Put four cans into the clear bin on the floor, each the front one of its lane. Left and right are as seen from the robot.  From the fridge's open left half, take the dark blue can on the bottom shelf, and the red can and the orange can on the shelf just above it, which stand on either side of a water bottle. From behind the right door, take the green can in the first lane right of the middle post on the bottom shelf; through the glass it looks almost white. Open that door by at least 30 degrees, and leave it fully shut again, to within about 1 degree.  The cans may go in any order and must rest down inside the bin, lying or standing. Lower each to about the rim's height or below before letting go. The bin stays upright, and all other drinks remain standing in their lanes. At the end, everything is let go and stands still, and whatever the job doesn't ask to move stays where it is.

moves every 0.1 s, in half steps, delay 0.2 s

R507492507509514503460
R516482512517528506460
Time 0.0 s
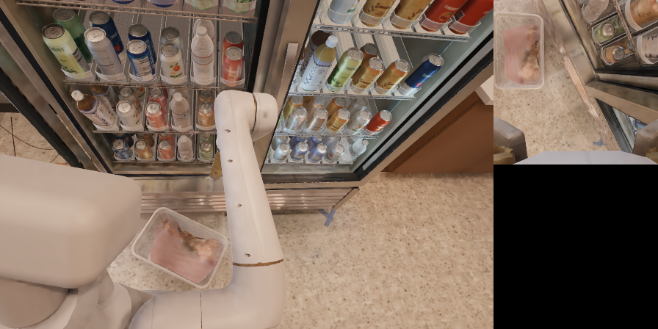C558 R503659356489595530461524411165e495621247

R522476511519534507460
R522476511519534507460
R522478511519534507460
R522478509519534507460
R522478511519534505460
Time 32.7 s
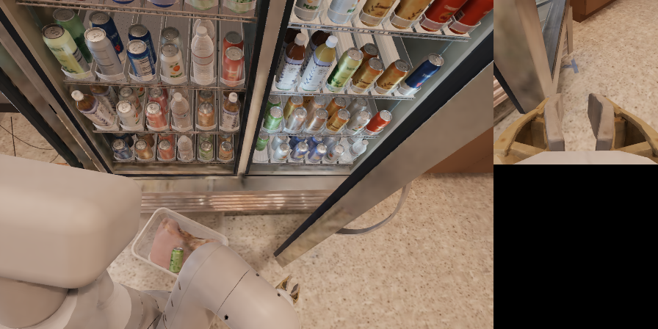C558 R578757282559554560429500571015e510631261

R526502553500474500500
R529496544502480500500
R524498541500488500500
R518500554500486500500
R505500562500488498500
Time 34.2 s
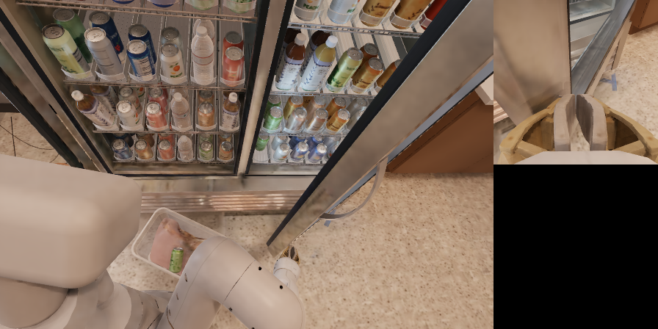C558 R576757316539554575411501546000e512633267

R450498570500490500500
R453498568500490500500
R454498570500490500500
R454498572500492500500
R454498572502492500500
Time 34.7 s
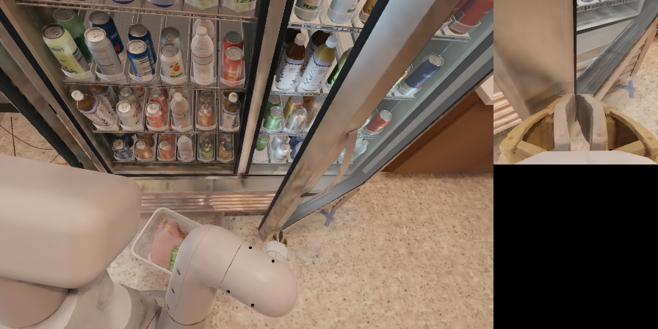C558 R565757331534554577408500540000e508631274

R456498573502490500500
R458498573500490502500
R460498573500490502500
R463496574502490500500
R465496576502492500500
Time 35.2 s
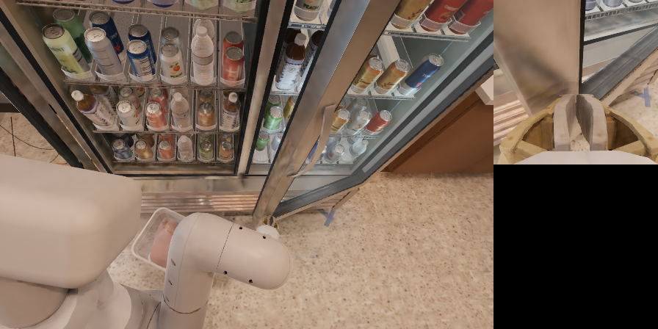C558 R556757347529554579406500534000e504631282

R465498578500492500500
R467498578500490500500
R469498577502490500500
R471498577502492500500
R473500575500494500500
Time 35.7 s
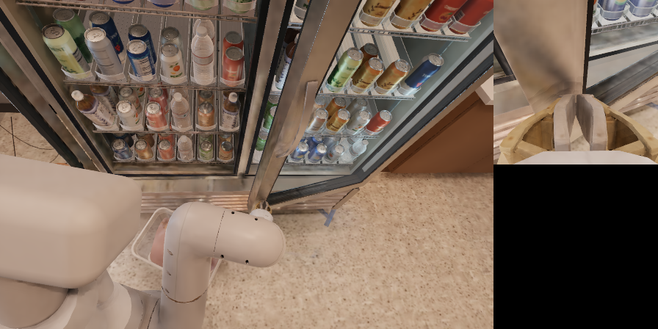C558 R549757364524553581404500528000e501632290

R475500577500492500500
R477500576500492500500
R485500549
R486500543502496500500
R490500542500496500500
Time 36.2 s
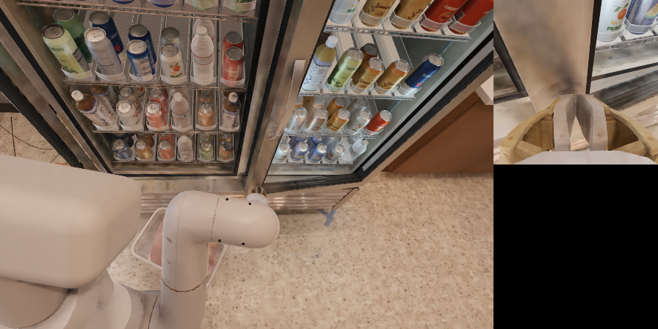C558 R545757381520553582403500523000e499634298

R488500542
R491498534500496502500
R492502529
R496500525
R496500517
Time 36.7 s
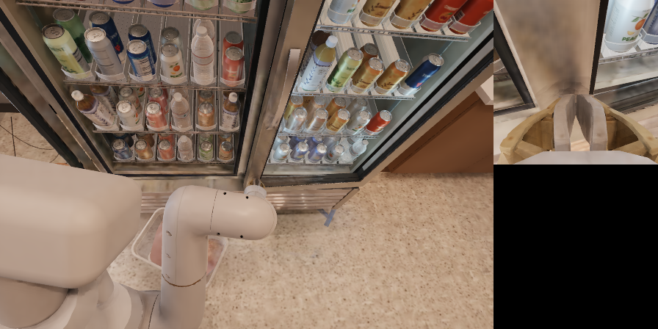C558 R543757389517554583402500520000e498636301

R496498515502498500500
R496500515
R496500515
R494500515
R494498515
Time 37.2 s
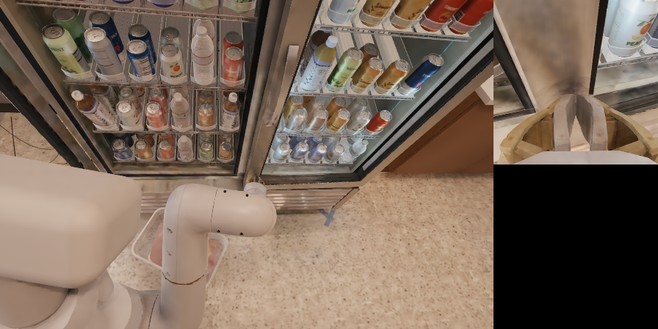C558 R543757392516553583402500519000e498637303

R494498517500498500500
R494498513
R495500509
R495498507
R495498507
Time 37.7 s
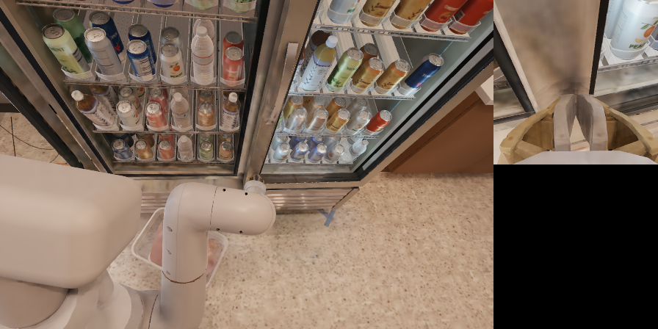C558 R542757394516553583402500519000e498636302

R495498507
R495498507
R495498507
R495496507
R495496507
R495498507
R495498507
R495496507
R495496507
R495496507
R466464491506494501540
R438432475512490500540
R422414479514488500540
R416418490514488500540
R412416507514488500540
R411420513512488500527
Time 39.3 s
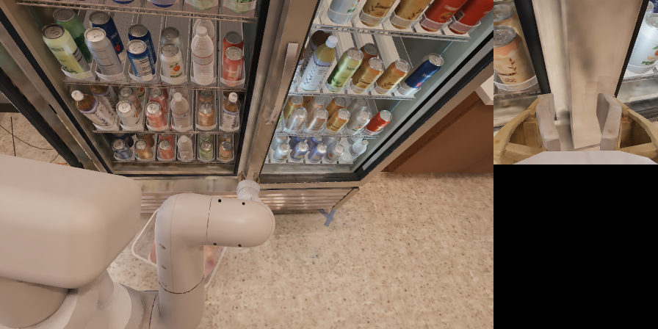C558 R531745391511547588401499513050e496629293

R412420521512490500511
R411420525512490500500
R411420529510490499500
R416418531510490499500
R416414535510490501500
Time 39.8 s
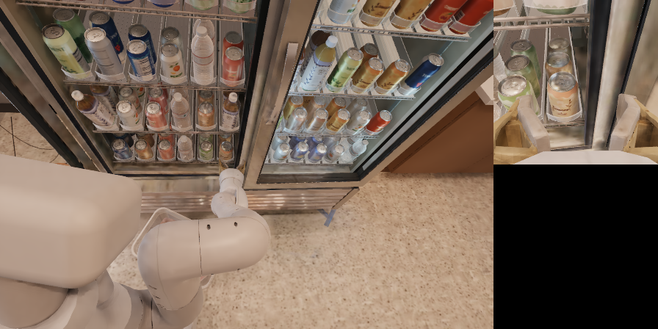C558 R508723396504537593400500504084e493622276

R420414536510490501500
R427410539510490501500
R433410540508492501500
R447402540508494501500
R457396539508494501500
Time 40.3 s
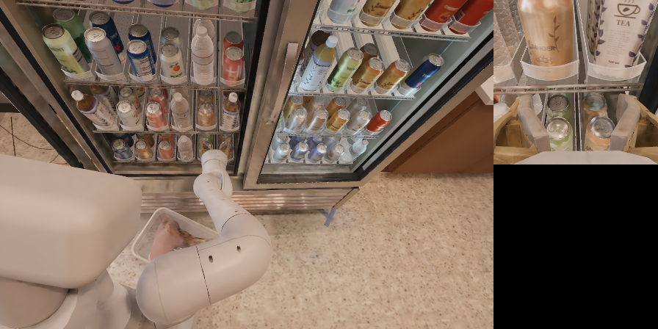C558 R491704405497530595400500497084e495621266

R483436521506498501500
R499478504
R506502497
R504502497
R504502497
